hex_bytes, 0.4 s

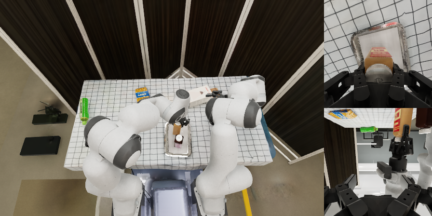R 261 991 595, -100 0 -6, 6 -1 -100, 85. L 77 1103 495, -2 100 -6, 96 1 -28, 43. Camera 1253, -2 87 49, 100 2 0

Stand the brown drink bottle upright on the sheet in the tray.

80080080080080080000580B8018967FE80080BF6D
